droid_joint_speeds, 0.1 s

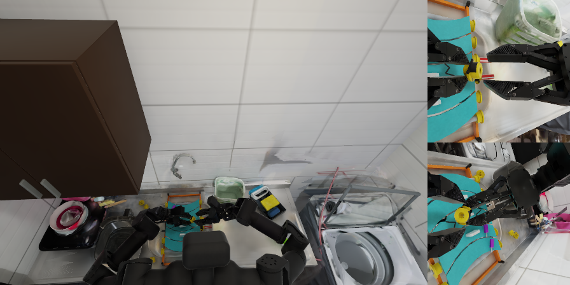R joints -44 -45 56 -119 -52 46 23, 375 54 198, 8 80 -59, 96 -22 -17, 44. L joints -10 47 -24 -128 -5 37 -64, 379 98 161, 15 -64 -76, -98 -3 -17, 20. Camera -107 -14 1352, 70 -3 -72, -1 -100 3

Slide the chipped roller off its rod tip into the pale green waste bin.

[0.01, 0.18, 0.09, 0.14, 0.10, -0.03, -0.05, 0.60, 0.00, 0.00, 0.00, 0.00, 0.00, 0.00, 0.00, 1.00]
